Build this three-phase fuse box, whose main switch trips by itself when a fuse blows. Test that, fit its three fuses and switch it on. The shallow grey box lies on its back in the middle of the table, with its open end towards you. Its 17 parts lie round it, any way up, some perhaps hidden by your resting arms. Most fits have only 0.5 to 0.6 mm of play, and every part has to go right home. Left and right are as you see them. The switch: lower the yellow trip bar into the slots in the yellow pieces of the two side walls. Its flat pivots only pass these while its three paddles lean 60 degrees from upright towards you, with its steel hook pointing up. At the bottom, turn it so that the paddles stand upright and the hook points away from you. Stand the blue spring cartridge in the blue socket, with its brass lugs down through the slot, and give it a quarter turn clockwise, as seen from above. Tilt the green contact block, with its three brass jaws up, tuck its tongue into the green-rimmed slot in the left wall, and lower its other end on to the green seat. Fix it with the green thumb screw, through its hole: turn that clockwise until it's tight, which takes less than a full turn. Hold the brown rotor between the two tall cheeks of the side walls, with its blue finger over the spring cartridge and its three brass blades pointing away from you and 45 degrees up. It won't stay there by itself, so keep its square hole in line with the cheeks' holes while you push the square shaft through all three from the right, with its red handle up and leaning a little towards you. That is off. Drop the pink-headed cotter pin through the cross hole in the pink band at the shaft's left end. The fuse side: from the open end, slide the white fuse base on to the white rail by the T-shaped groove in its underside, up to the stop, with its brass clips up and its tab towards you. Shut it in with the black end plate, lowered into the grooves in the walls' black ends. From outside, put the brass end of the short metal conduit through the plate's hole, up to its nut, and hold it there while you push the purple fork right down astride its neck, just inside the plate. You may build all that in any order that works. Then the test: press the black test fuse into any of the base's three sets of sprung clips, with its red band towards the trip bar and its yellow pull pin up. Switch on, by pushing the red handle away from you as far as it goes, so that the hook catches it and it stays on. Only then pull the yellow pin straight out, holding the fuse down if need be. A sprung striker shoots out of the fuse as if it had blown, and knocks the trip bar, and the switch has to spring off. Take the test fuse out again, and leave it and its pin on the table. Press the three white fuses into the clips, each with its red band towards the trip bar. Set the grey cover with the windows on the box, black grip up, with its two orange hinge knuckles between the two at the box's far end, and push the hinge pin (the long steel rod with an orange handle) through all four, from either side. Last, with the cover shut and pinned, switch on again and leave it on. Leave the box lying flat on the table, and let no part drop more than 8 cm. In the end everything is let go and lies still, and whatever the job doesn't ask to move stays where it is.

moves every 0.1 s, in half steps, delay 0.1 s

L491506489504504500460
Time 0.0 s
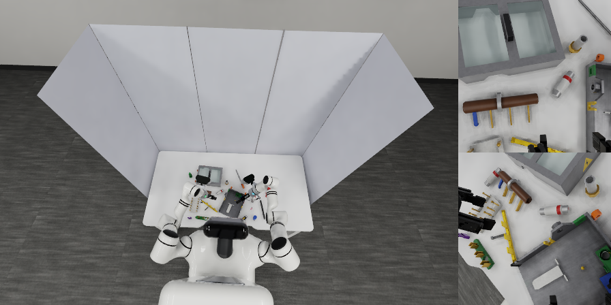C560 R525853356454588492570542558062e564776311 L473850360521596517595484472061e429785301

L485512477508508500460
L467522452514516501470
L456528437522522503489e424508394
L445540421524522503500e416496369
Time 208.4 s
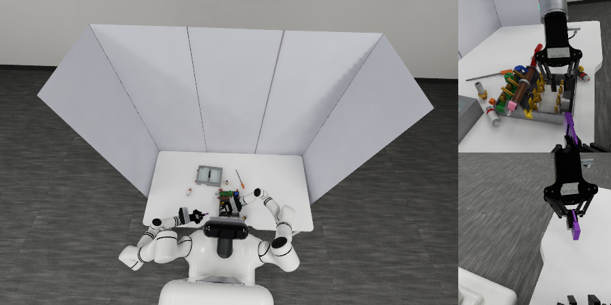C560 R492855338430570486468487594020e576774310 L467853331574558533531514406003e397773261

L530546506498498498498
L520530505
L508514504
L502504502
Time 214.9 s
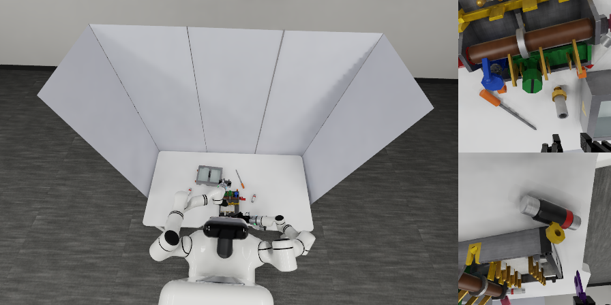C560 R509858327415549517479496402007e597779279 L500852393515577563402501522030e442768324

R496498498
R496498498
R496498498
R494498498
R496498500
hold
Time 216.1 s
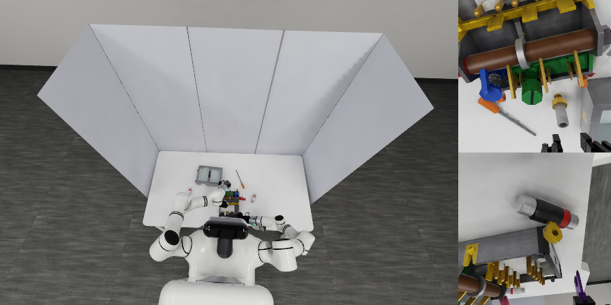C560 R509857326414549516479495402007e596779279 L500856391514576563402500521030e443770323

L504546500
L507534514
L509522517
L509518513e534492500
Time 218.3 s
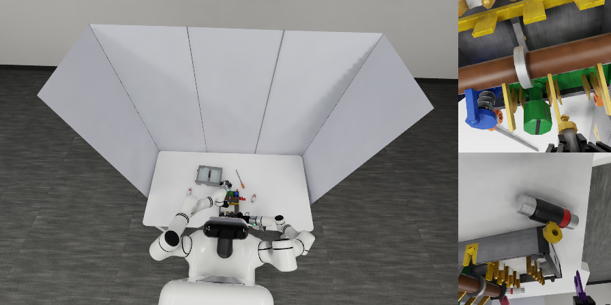C560 R509857326414549516479495402007e596779279 L501864395514576563402500522017e452770321

L490440495502514508490
L487450489505524514490
L480466473508544526490
L476472461510560535490
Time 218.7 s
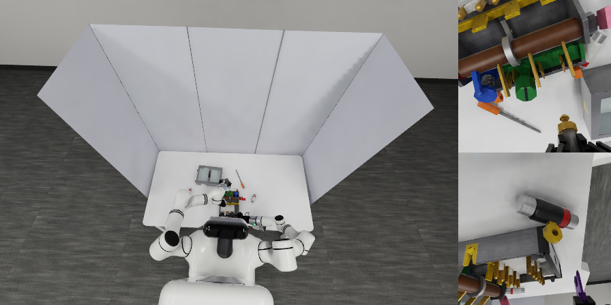C560 R509857326414549516479495402007e596779279 L501852392518576563407491536017e441764327

L467480456514566539490
L469484458518570539490
L473488456520572537490e436478498
L475488455522572537490e437484492
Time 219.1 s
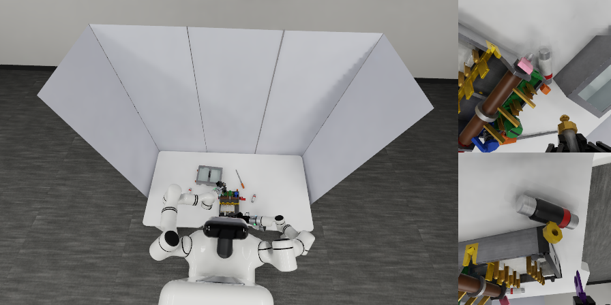C560 R509857326414549516479495402007e596779279 L496848383527575560443462573017e430756330

L471492452524568537490
L473492452526570536490
L473494452528572536490
L471494452530570534490
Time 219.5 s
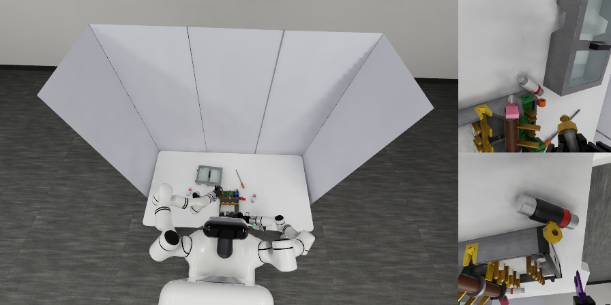C560 R509857326414549516479495402007e596779279 L491846373538573557500439579017e419752328

L471498450532566532490
L471498450534566532490
L471502448536566532490
L471504448538566532490
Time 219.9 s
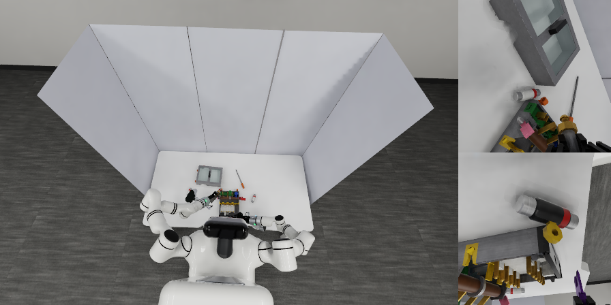C560 R509857326414549516479495402007e596779279 L486845362549570553552428546017e405753320

L473508448540564530490
L473510448542564528490
L471518450544562527490
L471524450546562529490
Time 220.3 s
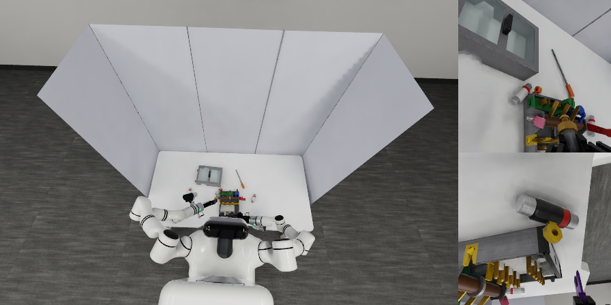C560 R509857326414549516479495402007e596779279 L482846352559565548577437491017e395754310

L473530450548560527490e464538404
L473534454550560525490e475534421
L465552446550558527490
L477552445556562525490
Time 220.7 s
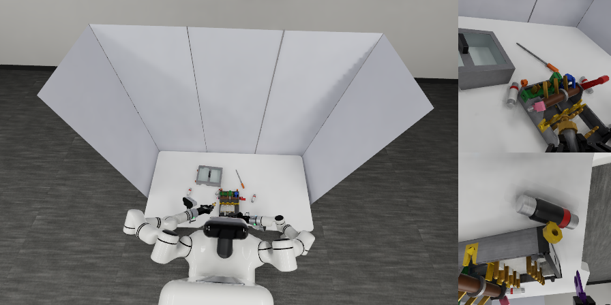C560 R509857326414549516479495402007e596779279 L476852342566561543572464441017e390760297

L485548457547552517490
L488550463539542514490
L492556472525526509490
L497558482512514505490
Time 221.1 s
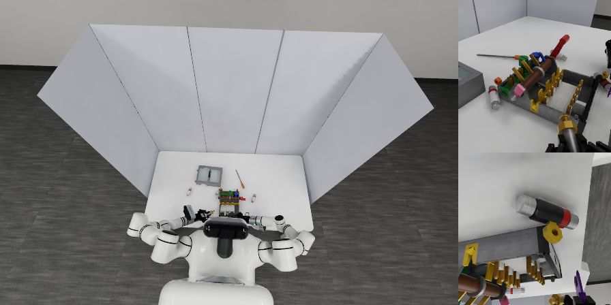C560 R509857326414549516479495402007e596779279 L472863335573557538549496413017e394766294

L501544490506506502490
L502532496
L502516496
L502506496
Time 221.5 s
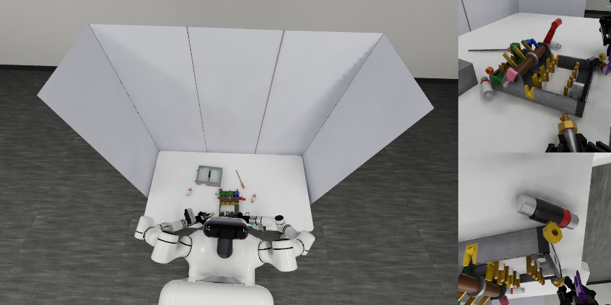C560 R509857326414549516479495402007e596779279 L472871333573557538546500411017e399773293

hold
hold
hold
L500508498
L500514498498502500490
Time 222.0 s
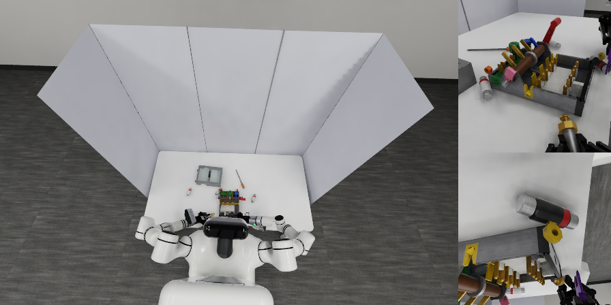C560 R509857326414549516479495402007e596779279 L472872333573557538545500411017e400774292

L502512498
L504510500
L504508500e507512486
L502506500e505510482
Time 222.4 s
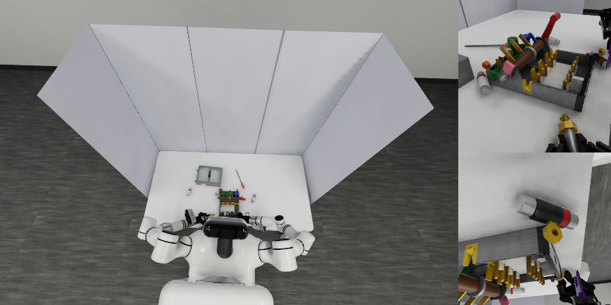C560 R509857326414549516479495402007e596779279 L472874333574557536545499411017e402776292

L498506498500500500514
L498504500500500500514
L500500502500500500511
hold
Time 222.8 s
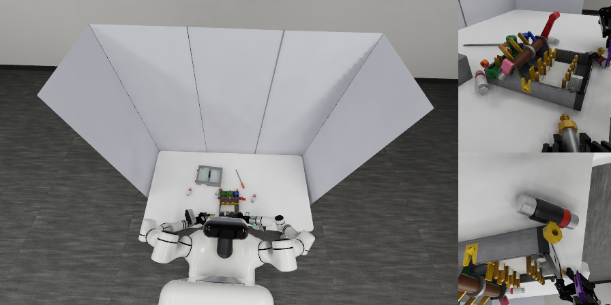C560 R509857326414549516479495402007e596779279 L472875333574557536544499410029e402777290

hold
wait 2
L488492495
L477484489
L463474482
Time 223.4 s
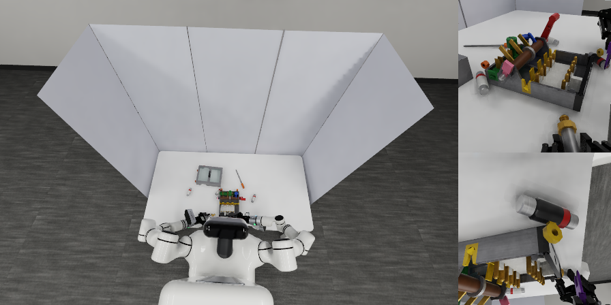C560 R509857326414549516479495402007e596779279 L471874332574557536544499410030e401776290

L457468479
L463476484496500508500e456460475
L477482489493500516500e459456482
L496490498488500529500
